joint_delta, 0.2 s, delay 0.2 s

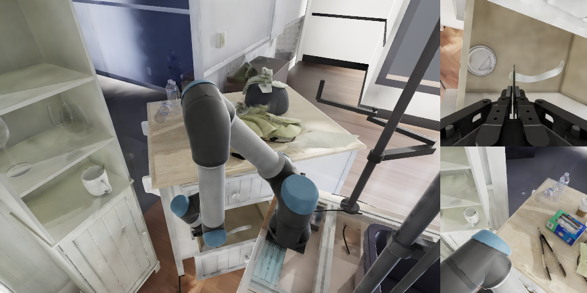R joints 36 -132 -138 -24 83 76, 319 31 385, -26 -34 -90, -56 -71 43, 3. Camera 10 575 1344, 35 -72 -60, -90 -43 0

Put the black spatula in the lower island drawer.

R533253542611384381497
